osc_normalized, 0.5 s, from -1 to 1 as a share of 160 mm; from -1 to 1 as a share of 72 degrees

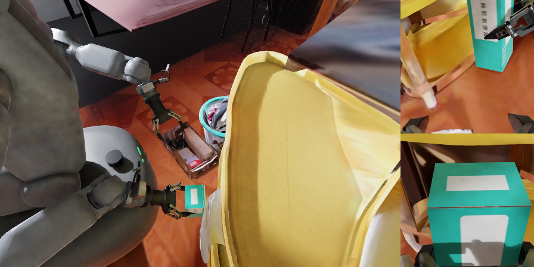R 312 -240 195, 79 -25 -56, -37 -93 -10, 76. L 339 6 266, 19 -71 -68, -98 -10 -17, 86. Camera 224 -483 918, 26 56 -78, 91 -42 0

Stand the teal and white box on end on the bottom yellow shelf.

[-0.027, -0.143, -0.054, -0.061, 0.033, -0.065, 0.25, 0.000, -0.001, 0.001, 0.001, 0.000, 0.000, -0.78]
